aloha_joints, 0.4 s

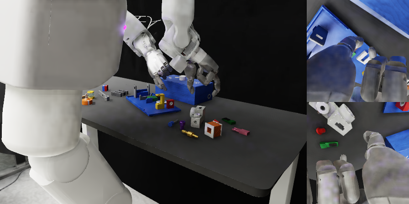R joints 127 2 -89 115 35 -51 -10, 375 -256 104, 5 8 -100, -44 90 5, 62, tips -50 -63 199, -47 -137 199, -19 -80 96, 0 -82 92, 20 -87 81. L joints 97 -3 -64 52 -140 -55 9, 471 -3 60, 35 -21 -91, -37 -93 7, 20, tips -41 86 194, -39 112 194, -17 78 100, 1 80 93, 21 82 84. Camera -416 -699 347, 73 62 -30, 65 -76 0
[1.697, -0.044, -1.111, 0.906, -2.442, -0.960, 0.150, 0.21, -0.041, 0.086, 0.194, -0.039, 0.112, 0.194, -0.017, 0.078, 0.100, 0.001, 0.080, 0.093, 0.021, 0.082, 0.084, 2.224, 0.028, -1.558, 2.013, 0.610, -0.891, -0.180, 0.66, -0.050, -0.063, 0.199, -0.047, -0.137, 0.199, -0.019, -0.080, 0.096, 0.000, -0.082, 0.092, 0.020, -0.087, 0.081]

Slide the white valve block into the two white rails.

[1.697, -0.044, -1.111, 0.906, -2.442, -0.960, 0.150, 0.24, -0.041, 0.086, 0.194, -0.039, 0.112, 0.194, -0.017, 0.078, 0.100, 0.001, 0.080, 0.093, 0.021, 0.082, 0.084, 2.143, 0.021, -1.584, 2.047, 0.744, -0.902, -0.116, 0.68, -0.050, -0.063, 0.199, -0.047, -0.137, 0.199, -0.019, -0.080, 0.096, 0.000, -0.082, 0.092, 0.020, -0.088, 0.081]
